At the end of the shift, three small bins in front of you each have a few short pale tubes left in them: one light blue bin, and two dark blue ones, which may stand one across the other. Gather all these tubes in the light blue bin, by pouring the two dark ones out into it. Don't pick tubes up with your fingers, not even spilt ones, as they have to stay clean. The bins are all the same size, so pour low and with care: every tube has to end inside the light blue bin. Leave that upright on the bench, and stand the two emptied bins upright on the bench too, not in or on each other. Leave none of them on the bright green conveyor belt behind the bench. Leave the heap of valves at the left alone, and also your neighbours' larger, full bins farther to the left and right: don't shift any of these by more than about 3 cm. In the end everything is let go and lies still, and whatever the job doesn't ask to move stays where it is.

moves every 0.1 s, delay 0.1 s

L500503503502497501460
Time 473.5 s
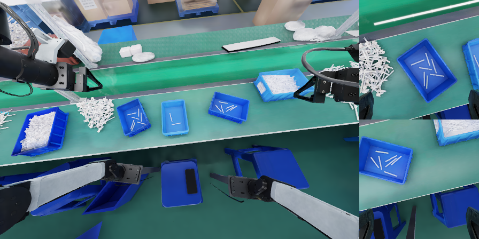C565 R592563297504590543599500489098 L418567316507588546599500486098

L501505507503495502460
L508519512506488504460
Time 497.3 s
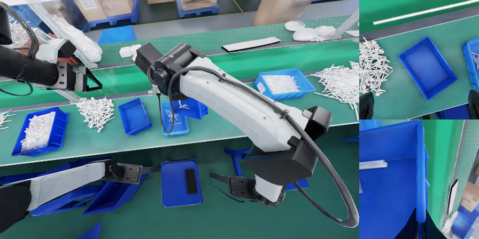C565 R496587327520574565495435576004 L418567316507589546599499486097

R489484496522500477497
R489486496520499478497
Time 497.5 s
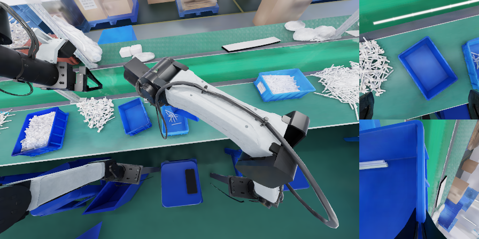C565 R493588325526565571486430570004 L418567316507589546599499486097

R487488496519497477497
R485490495518496477497
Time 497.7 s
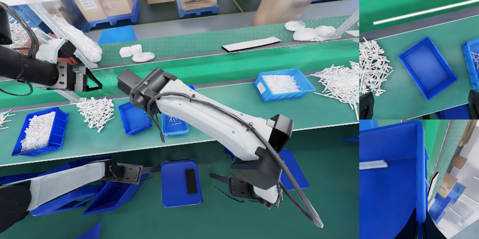C565 R490589323531558576478427565004 L418567316507589546599499486097

R484491494518495476497
R484494494517496476497
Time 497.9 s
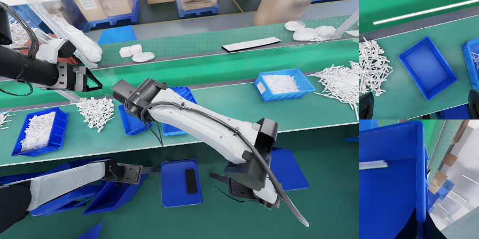C565 R487589322533550580469426559004 L418567316507589546599499486097

R484497493517496475497
R484500492516497474497
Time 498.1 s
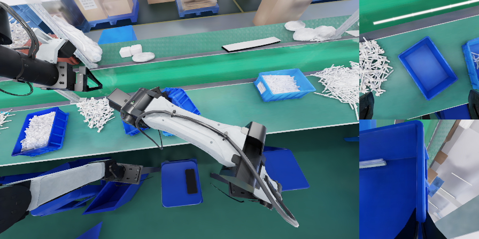C565 R483591321535542584460426554004 L418567316507589546599499486097

R483499492517497474497
R485496492516497476497
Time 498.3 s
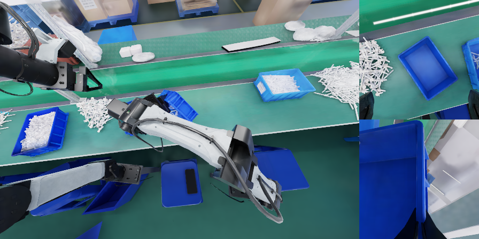C565 R480594319536535587450429549004 L418567316507589546599499486097

R486492492515497478497
R492488494513499483497
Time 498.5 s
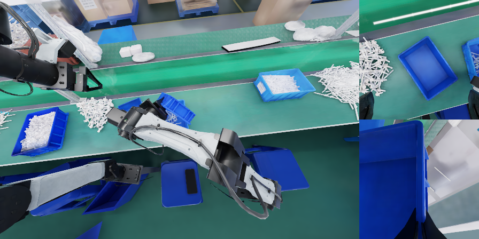C565 R477596318537527589442432545004 L418567316507589546599499486097

R496489496511500486497
R499490498509501489497
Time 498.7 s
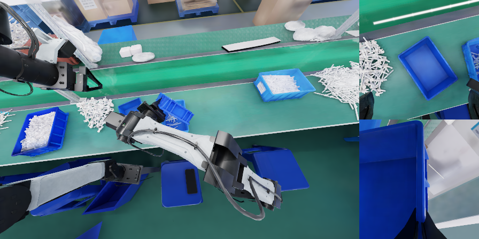C565 R476596317536522590438434541004 L418567316507589546599499486097

R501487499507501492497
R502485499507501493497
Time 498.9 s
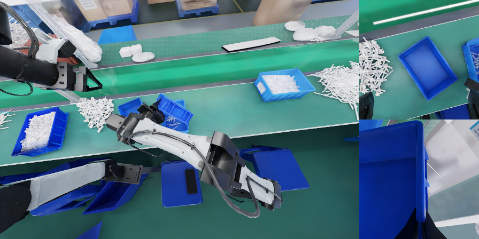C565 R475597317537520591436435541004 L418567316507589546599499486097

R502486499507501494497
R502486499506501493497
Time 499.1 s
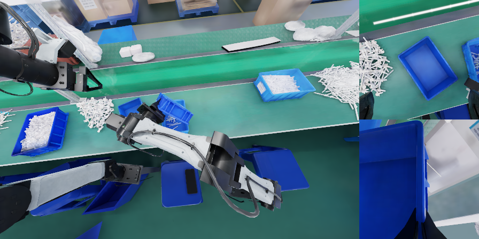C565 R475597317537520591436435541004 L418567316507589546599499486097

R502487499506501494497
R502488498506501494497
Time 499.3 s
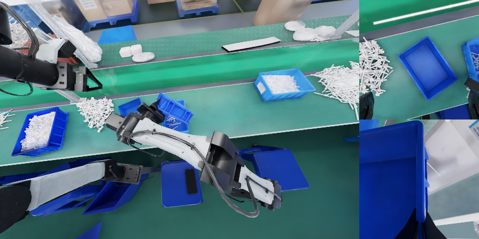C565 R475596317537518591435435540004 L418567316507589546599499486097

R502492498504501495497
R501495498503500497497
